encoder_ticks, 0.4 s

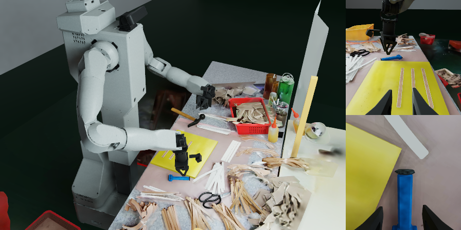R joints -56 -60 90 105 -113 -45 -44, 486 -249 57, 13 5 -99, 30 -95 -1, 42. L joints -1 41 -15 -91 39 -9 83, 437 185 181, -10 -100 -1, -100 10 0, 22. Camera 884 -1516 1327, -28 78 -56, 94 34 0
1416,1365,3068,3240,760,1534,1548,42,2042,2513,1882,1007,2492,1943,2992,22

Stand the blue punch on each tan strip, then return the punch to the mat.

1416,1368,3068,3234,763,1535,1551,43,2042,2513,1882,1007,2492,1943,2992,22
